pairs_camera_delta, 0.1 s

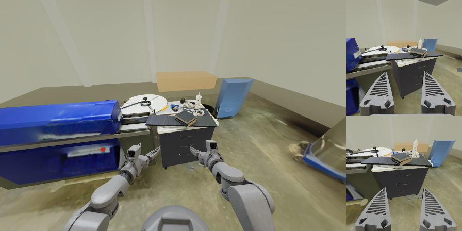R 182 218 659, -2 1 100, 100 -1 2, 119. L -149 198 633, 18 -21 96, 98 12 -16, 119. Base. Camera 682, 1 -82 -57

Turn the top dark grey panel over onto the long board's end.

R: position x=+0 y=+0 z=+0 rotation rx=-0.1 ry=+0.0 rz=+0.0 | L: position x=+0 y=+0 z=+0 | base forward=+9 left=+1 turn_left=+0.0
